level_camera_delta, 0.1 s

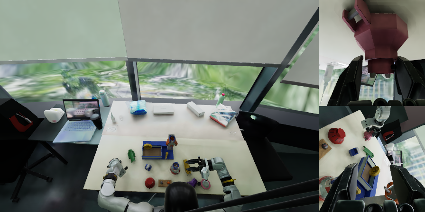R 164 813 325, -97 26 5, -20 -84 51, 38. L -314 970 407, -41 76 50, -70 8 -71, 36. Camera 1016, 0 71 70, 100 0 0

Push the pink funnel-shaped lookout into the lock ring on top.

R500500500500500500501 L502475498499501500464
